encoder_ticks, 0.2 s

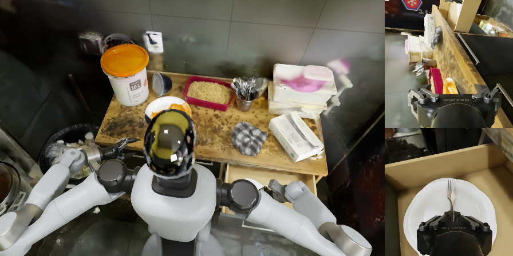R joints -147 19 69 114 21 1 -44, 208 -320 -118, 19 56 -81, 95 -31 0, 7. L joints 159 -49 -96 -134 37 -46 -4, 270 252 130, 59 -71 -38, -24 29 -93, 99. Camera -360 -113 1205, 58 10 -81, 16 -99 0
371,2266,2832,3345,2288,2059,1552,7,3857,1489,954,526,2474,1523,2000,99

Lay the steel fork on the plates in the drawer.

371,2262,2824,3338,2287,2066,1558,26,3857,1489,954,526,2474,1523,2000,100
